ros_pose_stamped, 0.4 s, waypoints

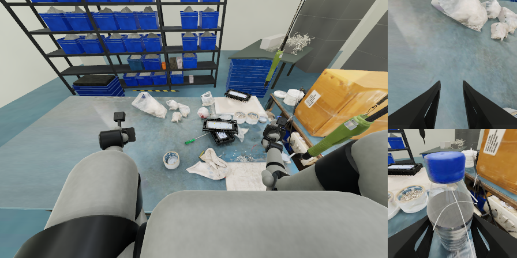R 628 -445 87, 85 -47 -23, -48 -88 0, 54. L 500 399 162, 73 13 -67, 17 -99 0, 38. Base. Camera 64 61 647, 70 0 -72, 1 -100 0
right_pose: {position: {x: 0.6276, y: -0.4455, z: 0.0867}, orientation: {x: 0.759, y: -0.194, z: 0.602, w: 0.154}}
right_gripper: {position: 0.0544}
left_pose: {position: {x: 0.4998, y: 0.3992, z: 0.1615}, orientation: {x: -0.911, y: -0.078, z: -0.403, w: 0.036}}
left_gripper: {position: 0.0375}
base: {forward: 0.0000, left: 0.0000, turn_left: 0.000}

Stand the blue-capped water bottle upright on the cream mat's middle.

right_pose: {position: {x: 0.6228, y: -0.4043, z: 0.1103}, orientation: {x: 0.764, y: -0.141, z: 0.620, w: 0.113}}
right_gripper: {position: 0.0419}
left_pose: {position: {x: 0.4998, y: 0.3992, z: 0.1617}, orientation: {x: -0.911, y: -0.078, z: -0.404, w: 0.036}}
left_gripper: {position: 0.0377}
